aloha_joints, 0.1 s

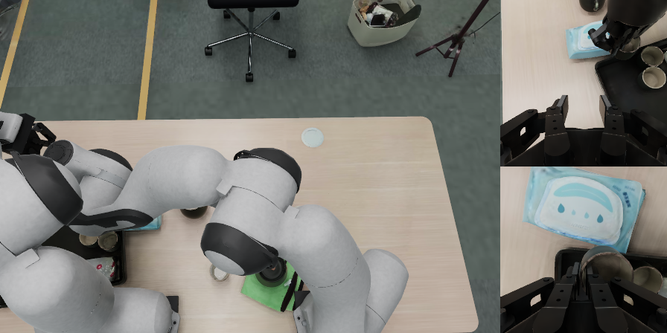R joints 49 37 15 -96 -14 133 101, 322 354 109, 3 0 -100, -97 -25 -3, 6. L joints -3 8 42 -124 -26 108 109, 410 472 208, -4 -47 -88, -98 18 -6, 38. Camera -29 -23 1151, 39 -3 -92, -4 -100 1
[-0.053, 0.147, 0.728, -2.173, -0.461, 1.886, 1.910, 0.45, 0.863, 0.646, 0.256, -1.678, -0.239, 2.313, 1.767, 0.07]

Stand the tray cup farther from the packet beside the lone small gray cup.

[-0.053, 0.147, 0.728, -2.173, -0.461, 1.886, 1.910, 0.45, 0.798, 0.465, 0.275, -1.937, -0.209, 2.394, 1.720, 0.01]
